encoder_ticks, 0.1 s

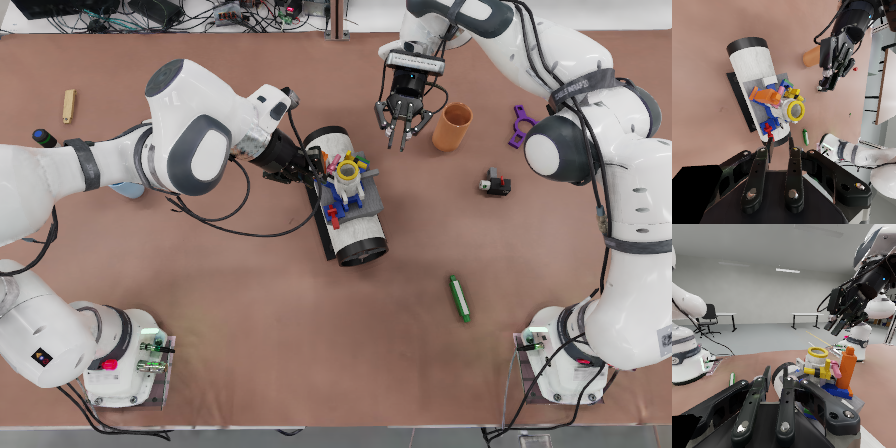R joints 22 54 4 -60 48 53 -135, 390 -119 271, -95 22 -20, 22 97 5, 21. L joints -40 -16 -15 -140 -43 146 -23, 281 55 316, 0 -53 -85, 1 -85 53, 25. Camera -87 14 1038, 35 0 -94, -1 -100 0
2300,2659,2091,1365,2596,2645,507,21,1588,1871,1877,452,1563,3711,1782,25

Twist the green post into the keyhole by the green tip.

2321,2571,2069,1217,2513,2676,406,26,1588,1871,1877,452,1563,3711,1782,25
